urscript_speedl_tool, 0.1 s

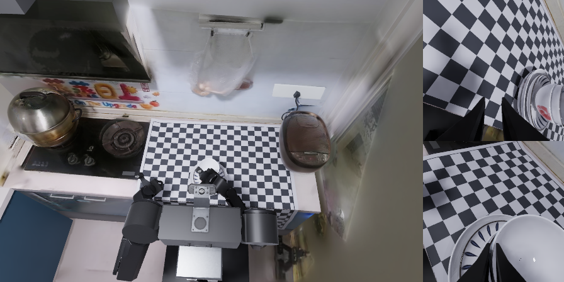R -51 1193 523, -53 63 57, 59 -21 78, 7. L -267 1220 485, 28 72 64, 72 -60 36, 19. Camera 1345, 0 85 52, 100 0 0

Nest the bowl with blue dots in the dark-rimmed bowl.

speedl(in_tool([0.000, 0.000, 0.000, 0.00, 0.00, 0.00]), a=5) # right
rq_move(255) # right
speedl(in_tool([0.000, 0.000, 0.000, 0.00, 0.00, 0.00]), a=5) # left
rq_move(204) # left
